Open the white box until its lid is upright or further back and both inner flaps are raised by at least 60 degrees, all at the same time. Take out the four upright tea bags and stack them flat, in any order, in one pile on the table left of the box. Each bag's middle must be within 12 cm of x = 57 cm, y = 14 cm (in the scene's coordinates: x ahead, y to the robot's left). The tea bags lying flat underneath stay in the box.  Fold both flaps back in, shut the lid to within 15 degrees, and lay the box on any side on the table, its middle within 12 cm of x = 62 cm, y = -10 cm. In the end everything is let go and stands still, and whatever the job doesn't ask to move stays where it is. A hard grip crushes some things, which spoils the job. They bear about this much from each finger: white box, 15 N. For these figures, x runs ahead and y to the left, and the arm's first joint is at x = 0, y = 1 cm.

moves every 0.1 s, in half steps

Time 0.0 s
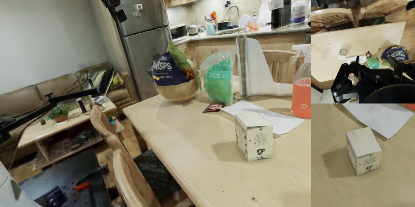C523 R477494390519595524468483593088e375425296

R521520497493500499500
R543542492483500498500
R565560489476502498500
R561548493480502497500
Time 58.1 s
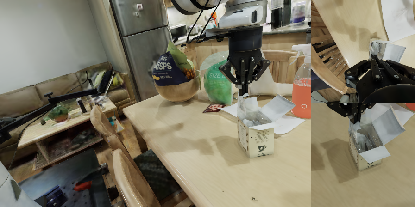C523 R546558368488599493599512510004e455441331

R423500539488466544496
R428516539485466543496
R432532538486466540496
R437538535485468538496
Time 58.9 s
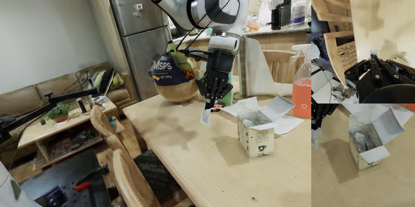C523 R525571380460588475582547532004e463455342

R458522524488474527496
R455526526487472530496
R462518522488476527496
R461522524489474529496
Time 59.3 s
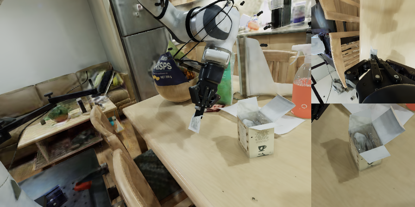C523 R517578384452580465571559539004e465464348

R457524526487474530496
R466518521490476526496
R469524522490478526496
R475522521490478524496
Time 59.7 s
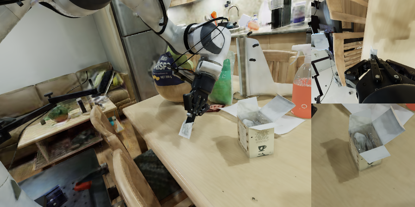C523 R509586389447572455558569543004e467475354

R484514516491482521496
R494512510493486516496
R501510506495490512496
R507506501498494508496
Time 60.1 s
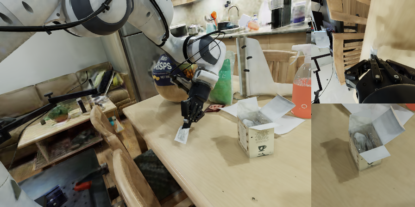C523 R505592391445567450551574544004e467485358

R510502497498496505496
R510496494
R510486494
R511484496
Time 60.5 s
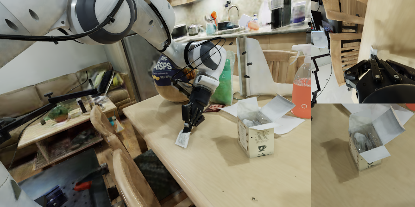C523 R505596391445566450550575544004e467489359

R511486496
R511490496
R511494496
R511496496
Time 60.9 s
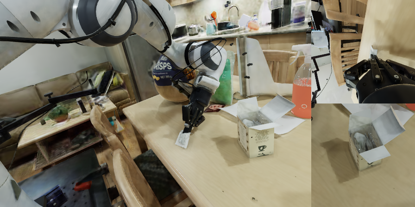C523 R505596391444566450549575544004e468490359

R511496496
R511496496
R511496496
R511494496
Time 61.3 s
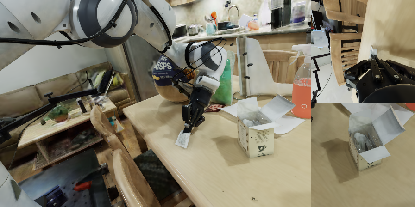C523 R505596391444566449549575543004e468491359

R511494496
R511494496
R511494496
R511494496
R511494496
R511494496
R511494496
R511494496
R511494496
R511494496
R511494496
R511494496
R511494496
R511494496
R511494496
R511494496
R511494496
R511494496
R511494496
R511494496
R511494496
R511494496501498502540
R511494496500498500540
R511494496500498500540
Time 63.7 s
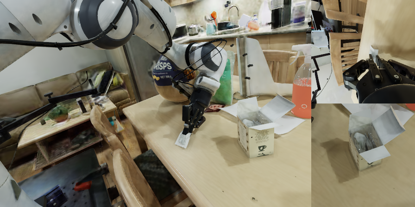C523 R505597391444565449549576543018e468492359

R510490497501498502540
R511486499501498502539
R512482500501498502531
R509480500501498502522
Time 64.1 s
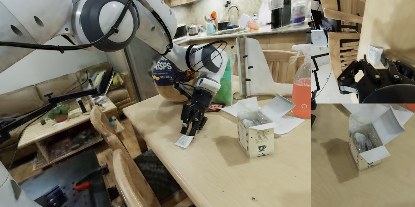C523 R506598391444565449549576543052e468493359

R508478498501498502514
R508480498500498500505
R508484498
R506482499
R506482499
R506482499
R506482499
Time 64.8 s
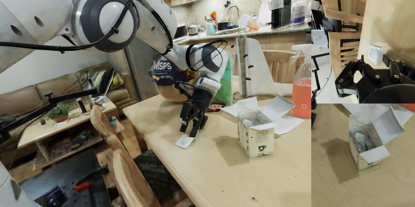C523 R506598391444565449549576543062e468493359

R506482499
R506484499
R505446497502502499500
R504410495
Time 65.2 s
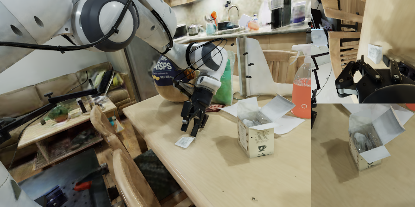C523 R507596391445566449550575544062e468491359

R520388482506512490460
R529378465508520482460
R537388452512530473460
R538404442514536467464
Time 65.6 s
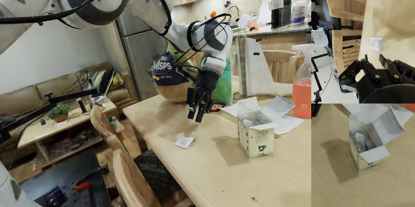C523 R516582390450575456560567544037e468478354

R532416438514540467474
R523424439515540466483
R520428443515540466492
R520430445515540466500
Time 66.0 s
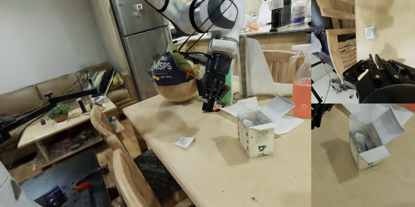C523 R527571383459586469578550538015e465460345

R522432446517542465500
R526436449517542465500
R533446449519542464500
R540456450519542464500
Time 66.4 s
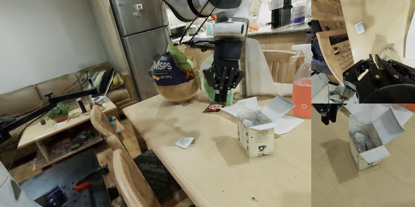C523 R536563376473595482591531527015e459448338

R549474452519542464500
R554486453518542467500
R533494465514532476500
R533498470513530479500
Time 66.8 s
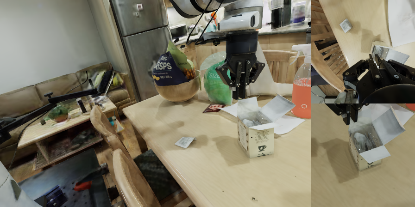C523 R547561370488599491598514515015e457443333

R532500475514528480500
R533500477514528480500
R523498476512524484500
R509506479510520490500
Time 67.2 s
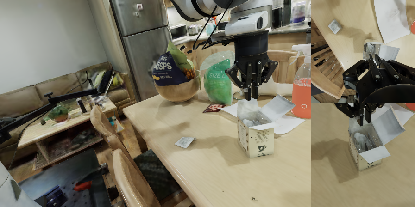C523 R554562368497600496600503507015e457443332

R498512485509516495500
R493516488507514496500
R491516489506512499500
R494518490506512499500
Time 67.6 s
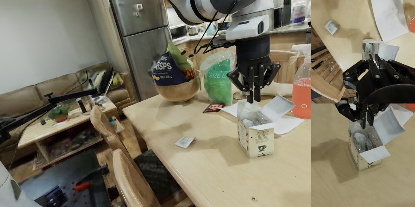C523 R555564367499600497600501505015e457443331

R496520489506512499500
R499522489506512499500
R499522489506512499500
R498516492506512499500
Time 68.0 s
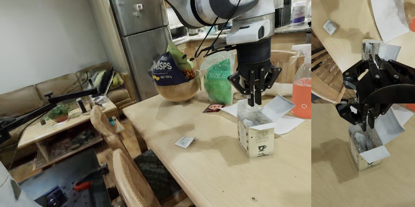C523 R555566366499600498600501504015e458443332

R498512492504510500500
R496506493504510500500
R496504493504510500500
R496504493504510500500
R496504493504510500500
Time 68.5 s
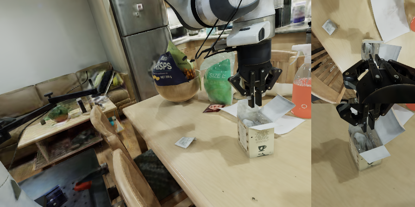C523 R556567366500600498600501504015e458444332

R496504493504510500500
R494504494504508500500
R494502494502506499500
R495498498
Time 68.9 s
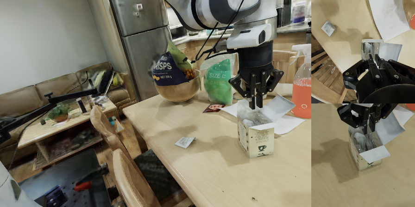C523 R556568365500600499600500500015e458444331

R496496500
R496496500
R494496501
R494496501
R494494501
R496494500
R496494500
R496494500
R496494500
R496494500
R496494500
R496494500
R494494501
R494496501
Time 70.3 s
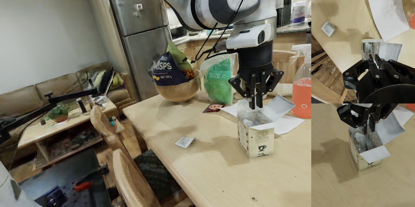C523 R555568365500600499600500499015e458444331

R496496500
hold
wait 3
R496522500
R496542500
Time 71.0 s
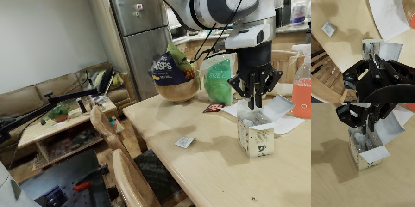C523 R555568365500600499600500499015e458443331

R496544500
R498550501
R502550503
R505544504
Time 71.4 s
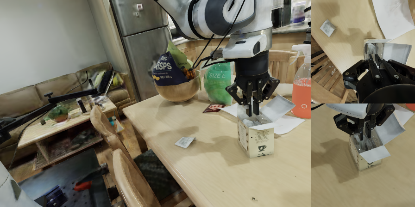C523 R553573365500600499600500499015e459444332

R505540504
R505536504
R504534503
R505528504
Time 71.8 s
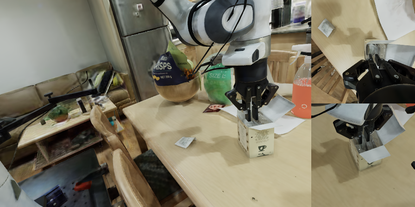C523 R552577365500600499600500499015e460446333

R504528503
R502528503
R500528504
R500526504
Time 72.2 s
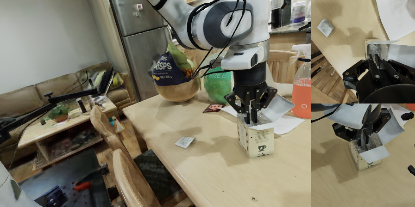C523 R551579365500600499600500499015e460446333

R503520505
R505518504
R506514503
R506514503
R506514503
R506514503
R506514503
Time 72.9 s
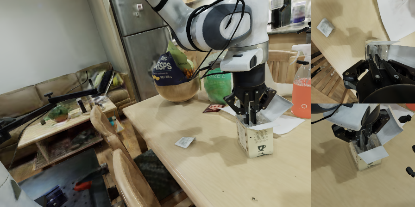C523 R551580365500600499600500499015e460446333

R506514503
R507510505
R509506504
R509500504
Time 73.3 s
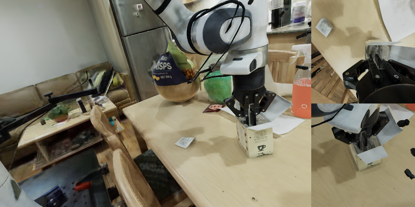C523 R551582365500600499600500499015e461447333

R509498504
R509496504
R509498504
R506498503
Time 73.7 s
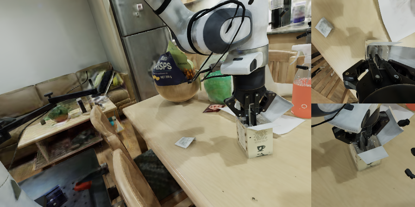C523 R551582365500600499600500499015e461447333

R506498503
R506498503
R506498503
R506498503
R506498503
R504498503
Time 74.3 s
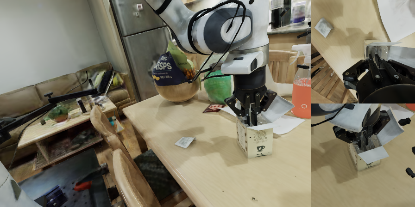C523 R552582365500600499600500499015e461448334

hold
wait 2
R500506500
R500512500
R500514500
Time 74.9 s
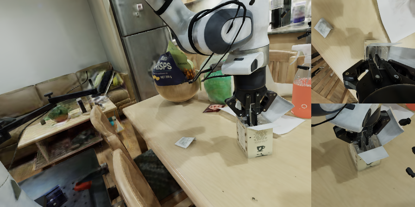C523 R552582365500600499600500499015e461448334

R500516500
R503518501
R503516501
R503512501
